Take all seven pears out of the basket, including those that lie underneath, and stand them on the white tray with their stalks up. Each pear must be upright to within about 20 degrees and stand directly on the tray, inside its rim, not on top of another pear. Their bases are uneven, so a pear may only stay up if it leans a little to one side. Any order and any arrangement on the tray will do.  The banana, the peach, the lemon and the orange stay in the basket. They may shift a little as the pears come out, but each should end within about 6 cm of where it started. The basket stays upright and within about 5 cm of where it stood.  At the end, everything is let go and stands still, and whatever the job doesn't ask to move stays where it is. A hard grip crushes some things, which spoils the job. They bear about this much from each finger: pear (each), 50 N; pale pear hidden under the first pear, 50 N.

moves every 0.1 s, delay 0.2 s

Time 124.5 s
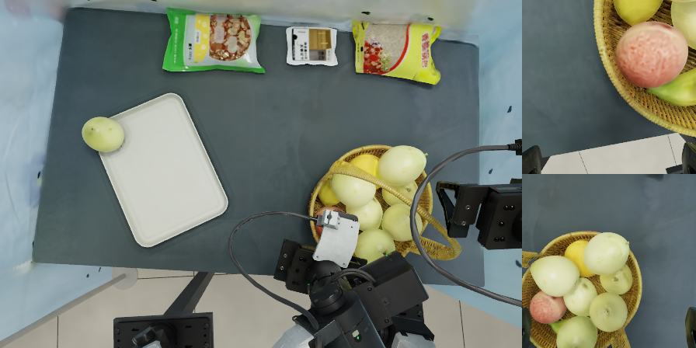C584 R576603256498589546600500505098 L532643226504597523597501477089

L545492501508487490500
L547493498508488490500
L543494500507488490500
L535493503506489491500
L531494504506490491500
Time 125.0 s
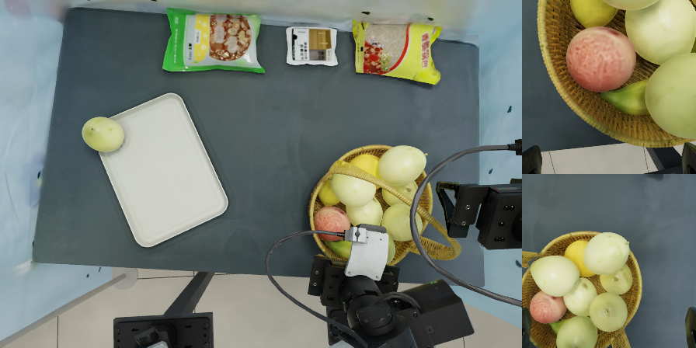C584 R576603256498589546600500505098 L545644223507595529599496490089

L528495504506492492500
L526495504505494493500
L525496504505495493500
L522496505505495493500
L521496505505496494500
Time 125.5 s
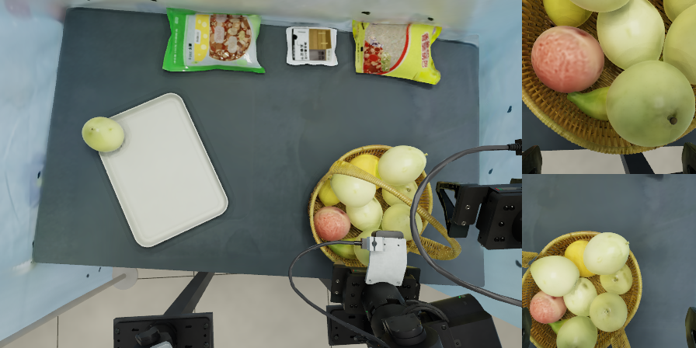C584 R576603256498589546600500505098 L553645222509594533600492498089

L519495505504497494500
L518497505504498494500
L516498506504498495500
L517500506504498495500
L516502506503498496500
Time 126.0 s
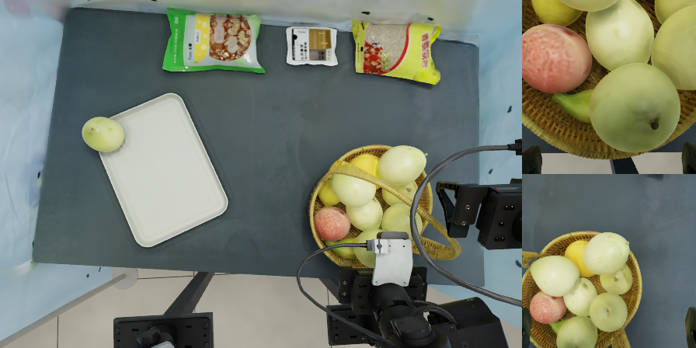C584 R576603256498589546600500505098 L556646223510593535599489502089

L515499505503499495500
L514495505503500495500
L513493505503500495500
L512493505503500496500
L511493504503500496500
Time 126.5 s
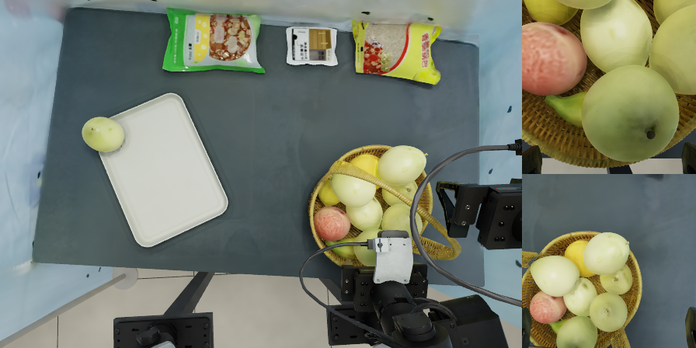C584 R576603256498589546600500505098 L557648223509593535599489503089

L511493504503500496500
L509495504503500497500
L507497503502500498500
L504499502
hold
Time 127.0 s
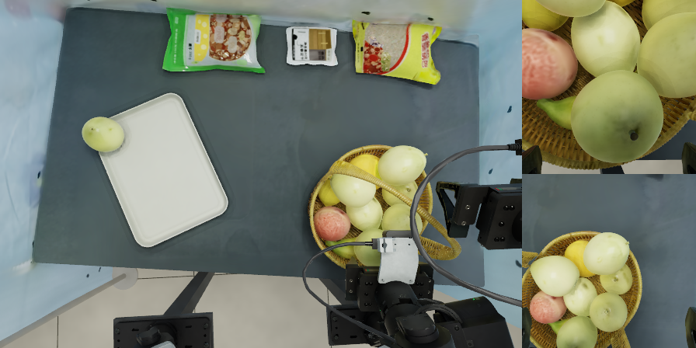C584 R576603256498589546600500505098 L560646224512592538599486502089

hold
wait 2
L500507502500501497500
L501514505500502494500
L500521506500503494500
L500516507500503495500
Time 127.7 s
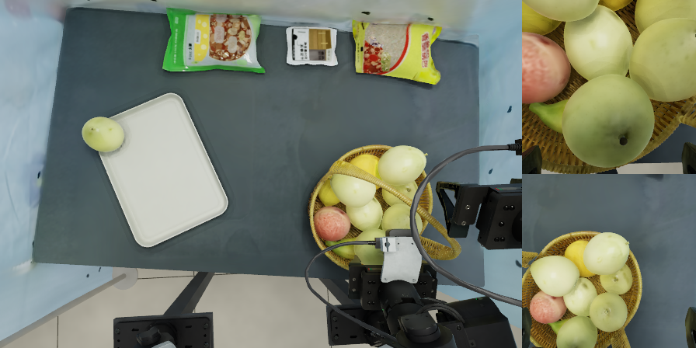C584 R576603256498589546600500505098 L561649225514591538599484502089

L505504508500503493500
L505499509500503493500
L501502507499502496500
L498504505499503497500
L498505504498503498500
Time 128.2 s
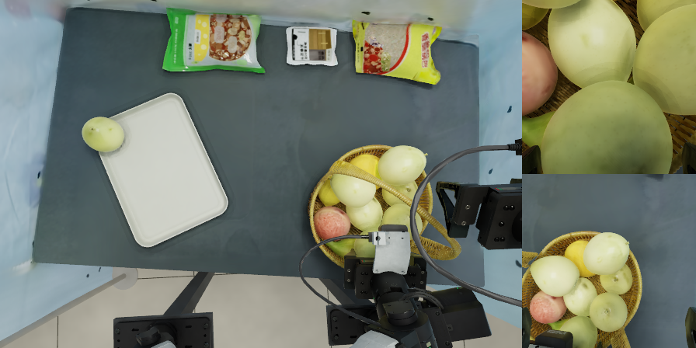C584 R576603256498589546600500505098 L563656227518590540598480501089

L496507504498503499500
L497507504498502500500
L496507503497502500500
L495507501497502501500
L495507501497502501500
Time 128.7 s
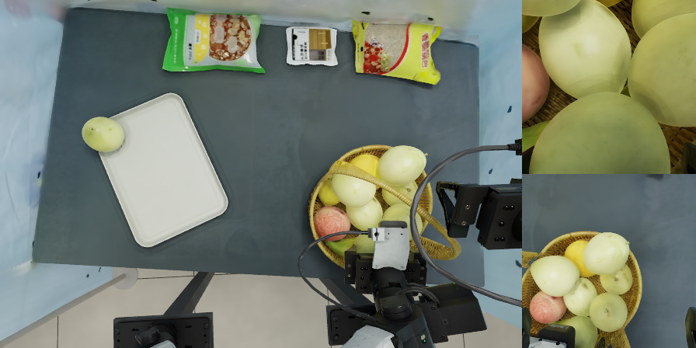C584 R576603256498589546600500505098 L563656228520589541598478501089

L495507500497503501500
L495507501497503501500
L495507500497503501500
L496505500497502501500
L497502499
L499500498
hold
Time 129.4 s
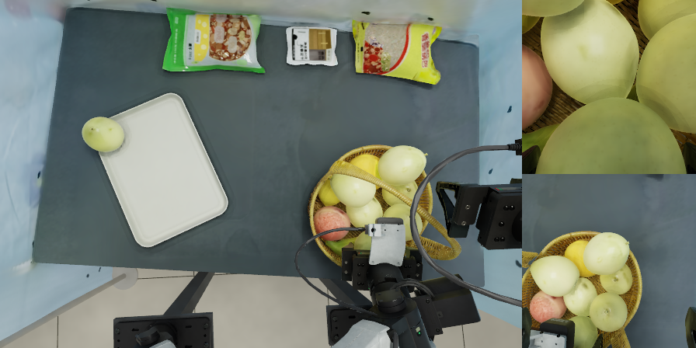C584 R576603256498589546600500505098 L562658228520590538598479500089

hold
L499498500
L499498500
L499498500
L499498500
L499498500
L499498500
L499498500
L499498500
L499498500
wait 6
L499498501501500500495
L500498501501500500495
L500498501501500499489
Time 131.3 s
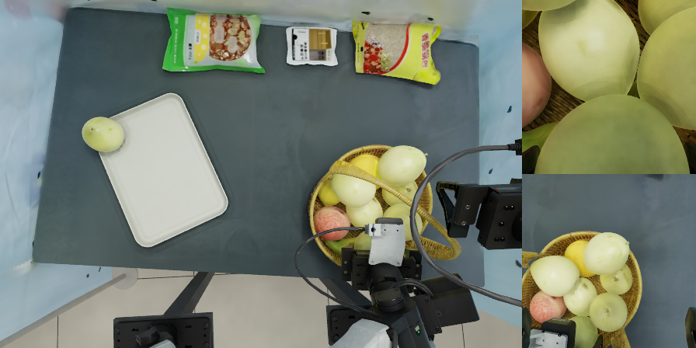C584 R576603256498589546600500505098 L562659228520591537598479499086

L500498501501500499489
L500499501501500500489
L501500501501500500489
L501499501500500500495
L501500501500500500495
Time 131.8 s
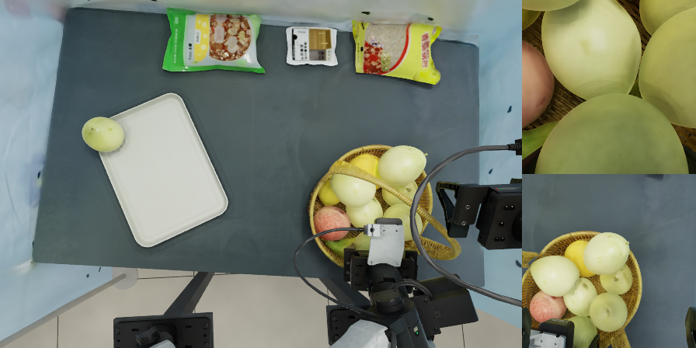C584 R576603256498589546600500505098 L562658228520591537598479499077

L501500501500500500495
L501500501500500500505
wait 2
L497492501501498499500
L493483501501497499500
L488476501501495498500
L485469502502494497500
L483464504503492495500
L481463506503491494500
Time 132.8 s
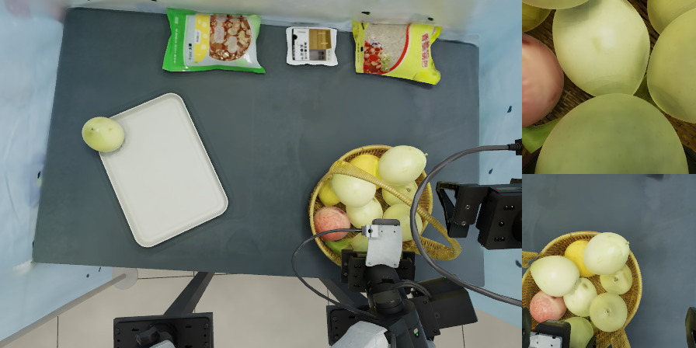C584 R576603256498589546600500505098 L559655227518591537598480501077

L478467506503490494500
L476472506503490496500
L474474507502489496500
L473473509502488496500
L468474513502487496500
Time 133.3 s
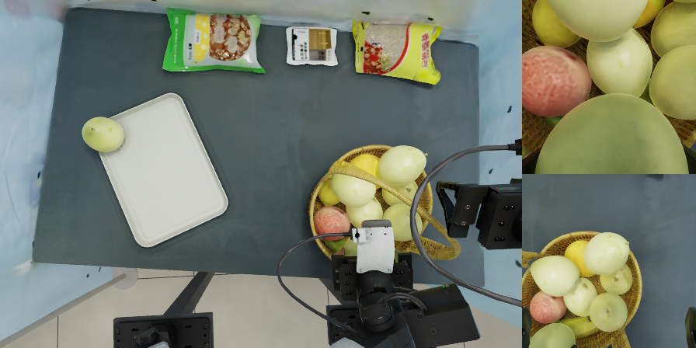C584 R576603256498589546600500505098 L551644229519590540596475509077

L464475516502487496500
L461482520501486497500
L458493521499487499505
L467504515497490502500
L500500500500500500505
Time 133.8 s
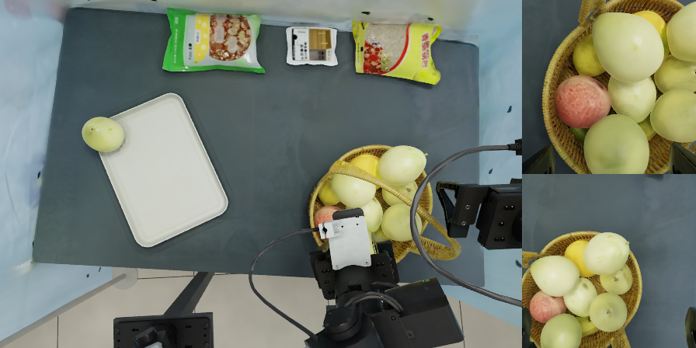C584 R576603256498589546600500505098 L538634237518587546592469524069

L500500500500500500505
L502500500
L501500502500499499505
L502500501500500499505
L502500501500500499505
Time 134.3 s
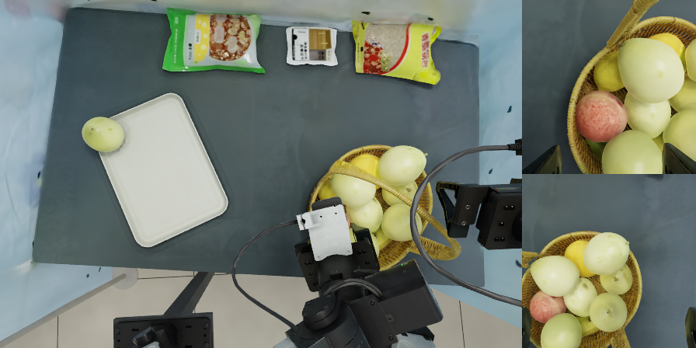C584 R576603256498589546600500505098 L536634238516588546592470525062

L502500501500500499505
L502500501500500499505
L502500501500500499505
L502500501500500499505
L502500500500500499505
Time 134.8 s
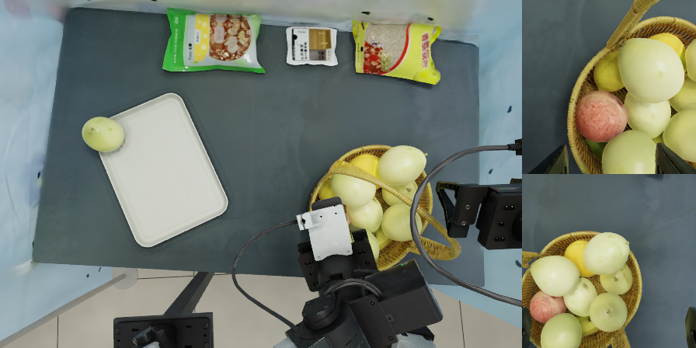C584 R576603256498589546600500505098 L536634238516588546592470525054

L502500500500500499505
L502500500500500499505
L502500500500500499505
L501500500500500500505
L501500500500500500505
